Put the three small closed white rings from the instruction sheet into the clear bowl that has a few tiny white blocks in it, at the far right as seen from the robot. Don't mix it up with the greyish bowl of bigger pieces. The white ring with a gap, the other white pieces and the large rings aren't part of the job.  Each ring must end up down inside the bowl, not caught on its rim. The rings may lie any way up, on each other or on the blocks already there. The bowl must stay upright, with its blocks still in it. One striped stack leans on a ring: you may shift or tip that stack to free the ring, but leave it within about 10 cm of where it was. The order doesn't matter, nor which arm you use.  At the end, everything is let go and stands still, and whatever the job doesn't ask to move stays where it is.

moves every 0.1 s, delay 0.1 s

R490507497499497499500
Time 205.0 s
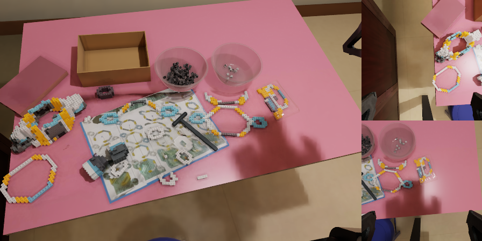C561 R578564319491587548599501516090 L403566289492587549598497521090

R480515494498494499500
R465527490496490498494
R456533487495488497494
R448539486495486496486
R445543486495486496489
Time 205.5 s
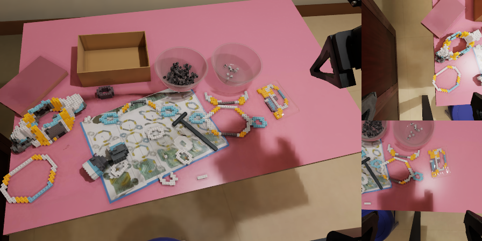C561 R563576314487592538594500533079 L403566289492587549598497521090

R443546487496486496485
R444547488496486497490
R445549491496487497485
R447552493495487497490
R450550495495488497489
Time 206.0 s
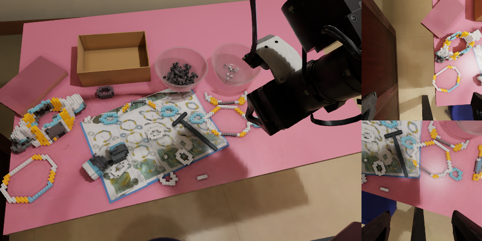C561 R542595306485596525584499555058 L403566289492587549598497521090

R453548495496488498493
R458544496497489498500
R463543495497489499500
R468540496497490499500
R472539496497490499500
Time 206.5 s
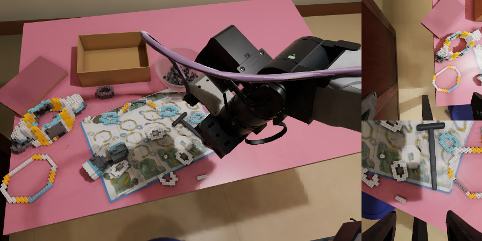C561 R524616303487598515572499570049 L403566289492587549598497521090

R476536496497492500500
R480533495497493500500
R485528495498495501500
R488525495499496501500
R491520496499497501500
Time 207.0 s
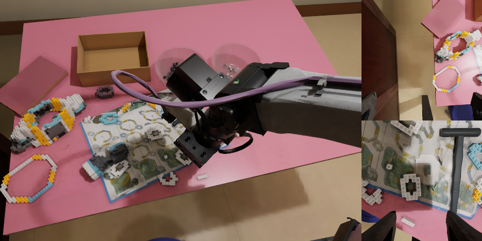C561 R517628303487598512567500574049 L403566289492587549598497521090

R493517496
R495511496
R498508495
R499506494
R500506493497499499500
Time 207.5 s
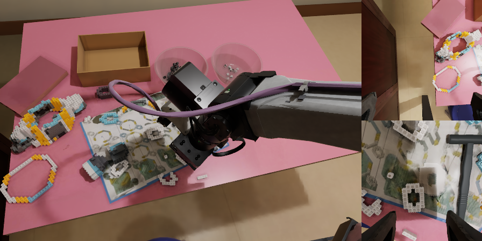C561 R515630304485598513567500575049 L403566289492587549598497521090

R501507492497499498500
R501507492497499498500
R501506492497499498500
R502506493497499498500
R502506493497499498500
R502506493497499498500
R502506493497499498500
R502506493497499498500
R502506493497499498500
R502504495
R502502496
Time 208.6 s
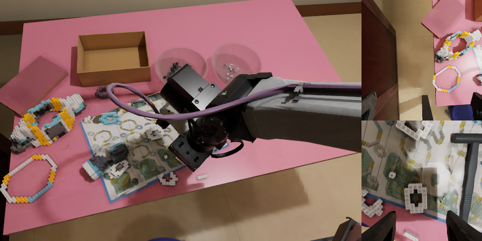C561 R515632303486598512566501575049 L403566289492587549598497521090

R502502497
R502501497
R502501497
R502501497
R502501497
R502501497
R501501498
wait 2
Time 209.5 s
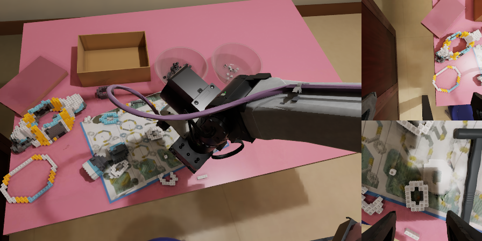C561 R515632302487599511566501575049 L403566289492587549598497521090

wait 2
R499507500
R497514500500499500500
R496519500
R494520501501498501500
R493516503502498502500
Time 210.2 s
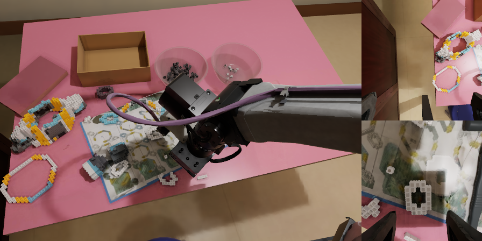C561 R516637301489599509565501576049 L403566289492587549598497521090

R492513504502498503500
R493509505502499503500
R494507505502499503500
R495505504502499503492
R495506504502499503492
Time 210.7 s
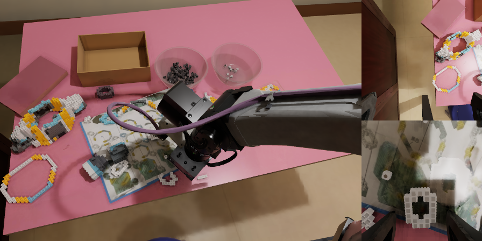C561 R515641301488599508565501576046 L403566289492587549598497521090

R495507504502499502488
R497508503502499502492
R497508502501499502488
R498509501501499501492
R498509501500499501478
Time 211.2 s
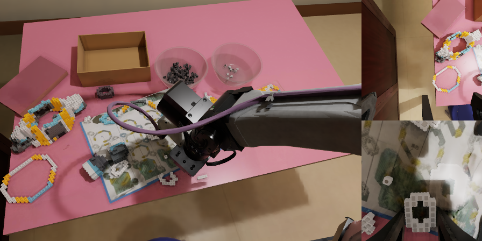C561 R514641302486599510565501576028 L403566289492587549598497521090

R499509500500499500482
R500509499500499500484
R500509499500499500484
R500508500500499500484
R501495502
R502481503
R508462515501501500490
R513443527502504500490
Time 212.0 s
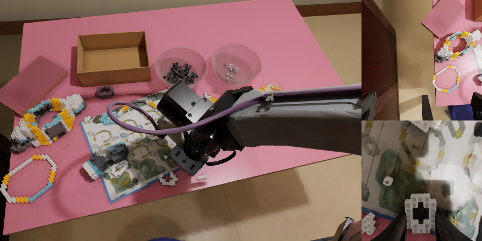C561 R515639301489599508564501577027 L403566289492587549598497521090

R518434545505507502490
R524436554506508502490
R533451555505508499490
R537462555504507498490
R538473558504507497490
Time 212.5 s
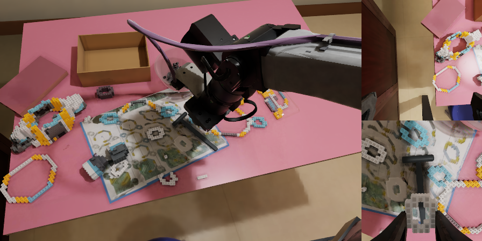C561 R523618322487598516574499567027 L403566289492587549598497521090

R538482562503507497490
R538493563503507497490
R538499564504507497490
R535506561505506498490
R532511559505506498490
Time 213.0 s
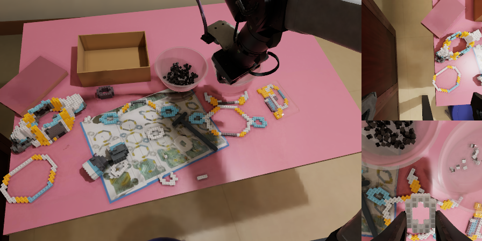C561 R538617347491598519582496556027 L403566289492587549598497521090

R527518552505504499490
R522522548506502499490
R516524538506500499490
R511523533506499500490
R507519527506498500490
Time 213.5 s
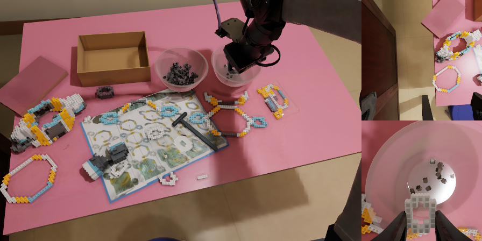C561 R546630360494598519585495553027 L403566289492587549598497521090

R505516524506499501490
R503511520506499501490
R502508516506500501490
R502503513505500501490
R503502509504500501490
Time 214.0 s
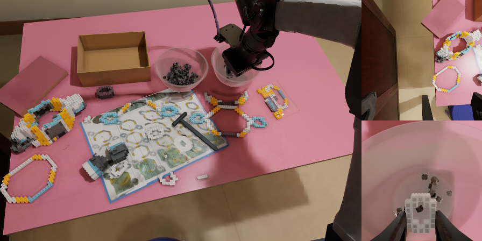C561 R547635364494597521584494553027 L403566289492587549598497521090

R503501507
R503502506
R503501505
R504501505
R504501505
R504501505
R504501505
R504501505
R504501505
R503501504
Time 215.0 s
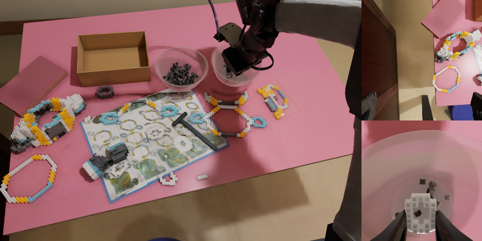C561 R547635365493597524584493553027 L403566289492587549598497521090

R502501503
hold
hold
hold
hold
R500500500500500500514
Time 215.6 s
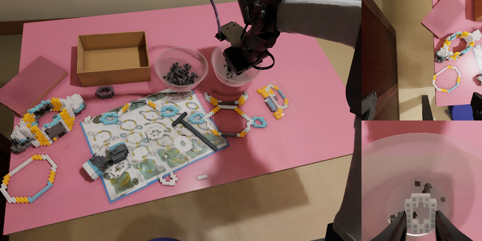C561 R547636366493597524584493553027 L403566289492587549598497521090

R500500500500500500514
R500500500500500500511
hold
hold
hold
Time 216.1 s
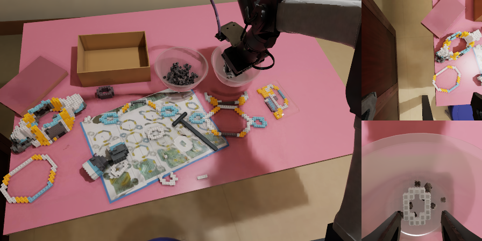C561 R547636366493597524584493553039 L403566289492587549598497521090

R499488498
R498475496
R491457488
R484438483501502500500
R472429473502505501500
R461428465502508502500
R455446455501511502505
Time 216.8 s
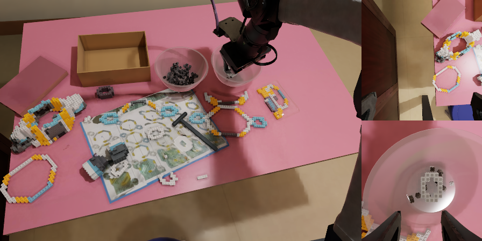C561 R543626359493598521585495553039 L403566289492587549598497521090

R455463450499513501505
R457480448498515501509
R460491447497516500507
R461497450498517500510
R461499454499518501506
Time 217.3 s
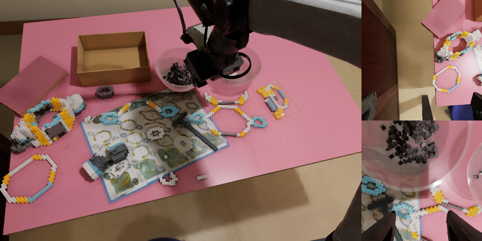C561 R520620337493598516589499545053 L403566289492587549598497521090

R464501459501517502500
R466503464502517502500
R470505472502516502500
R472507478503515502500
R477513483503512501500
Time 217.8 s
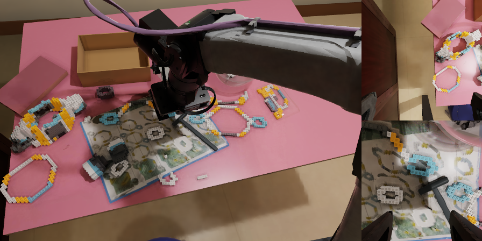C561 R504624321493599514594502533055 L403566289492587549598497521090

R482520485502509499500
R487521489502506499500
R490518494503505499500
R494512498504504499500
R495509501504503499500
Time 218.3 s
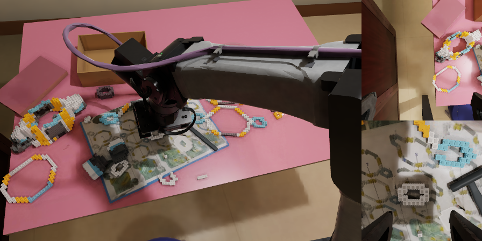C561 R498632315493599513596503528055 L403566289492587549598497521090

R498504502504503499500
R500502502503502498500
R502499501503502498500
R502499501503502498500
R502499501503502498500
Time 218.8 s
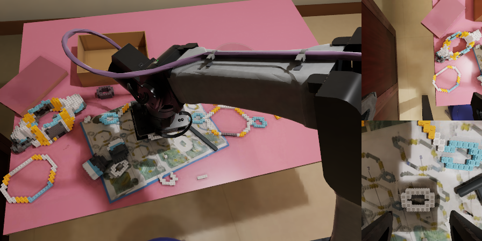C561 R497634316493599514596503527055 L403566289492587549598497521090

R502499501502502498500
R503499500502502498500
R503499500502501497500
R503499500502501497500
R503499500502501497500
R503498500502501498500
R503498500502501498500
R502498500502501498500
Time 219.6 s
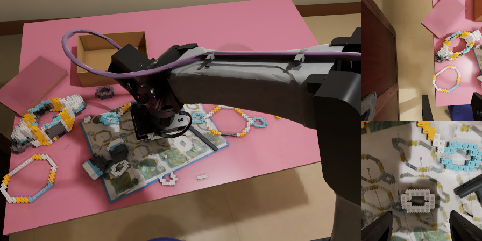C561 R497634316493599515596503527055 L403566289492587549598497521090

R502498500502501498500
R502498500502501498500
R502498499
R502498499
R502499499
